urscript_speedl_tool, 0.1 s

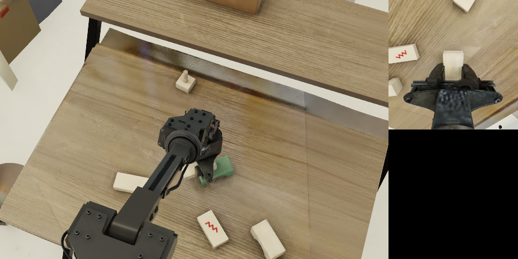R 7 784 332, 1 100 1, -35 -1 93, 29. Camera 847, 0 89 45, 100 0 0

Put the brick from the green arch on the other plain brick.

speedl(in_tool([0.239, 0.035, 0.012, 0.03, 0.05, 1.25]), a=5)
rq_move(181)
